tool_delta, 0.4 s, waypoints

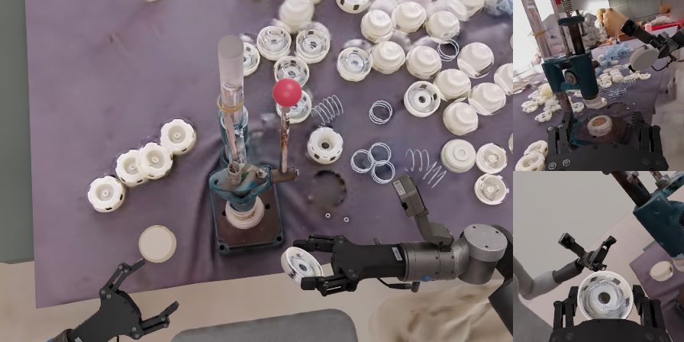R 69 820 74, -99 -9 -5, -10 64 76, 66. L -145 841 43, 80 -15 58, 60 25 -76, 72. Camera 1011, 0 97 25, 100 0 0

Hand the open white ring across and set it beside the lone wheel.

R518463536515529533486 L547537525499538511501
